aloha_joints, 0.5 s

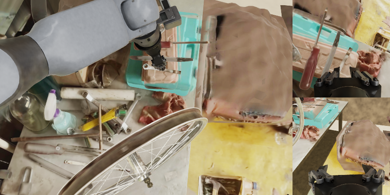R joints -117 71 72 135 23 -33 -37, 297 -343 133, 77 19 -61, 26 -97 3, 90. L joints 133 82 -76 -57 -87 42 36, 650 -6 176, 15 -22 -96, -91 -41 -4, 26. Camera 211 -10 911, 40 5 -91, 12 -99 0
[2.326, 1.433, -1.332, -0.994, -1.510, 0.733, 0.636, 0.29, -2.038, 1.239, 1.250, 2.347, 0.394, -0.572, -0.649, 1.00]

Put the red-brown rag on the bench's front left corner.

[2.204, 1.484, -1.152, -1.181, -2.082, 0.736, 0.275, 0.46, -2.038, 1.239, 1.250, 2.347, 0.394, -0.572, -0.649, 1.00]
